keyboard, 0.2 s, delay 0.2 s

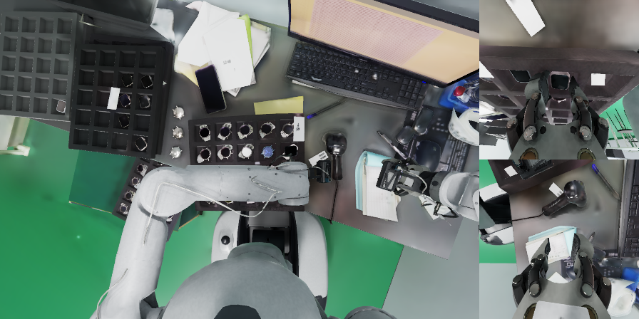R 281 845 -40, -55 82 17, 30 0 95, 42. L 22 961 -55, 0 100 5, 4 5 -100, 34. Camera 991, -15 99 -1, 99 15 0

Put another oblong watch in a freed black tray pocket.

L> z15
